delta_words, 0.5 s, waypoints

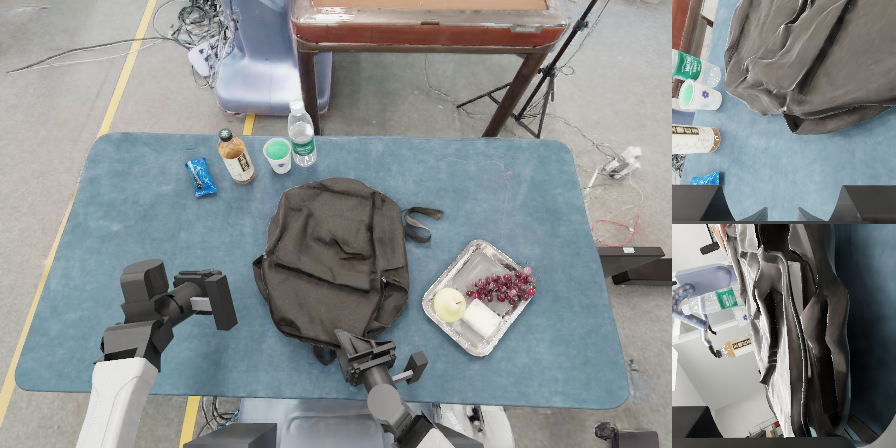R -5 808 74, -36 34 87, -8 92 -39, 48. L -274 736 195, 39 71 59, 16 58 -80, 25. Camera 885, -1 92 39, 100 1 0

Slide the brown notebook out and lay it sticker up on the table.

R left 1 down 1 tipright 1 close 22 L up 1 tipaway 0 close 1
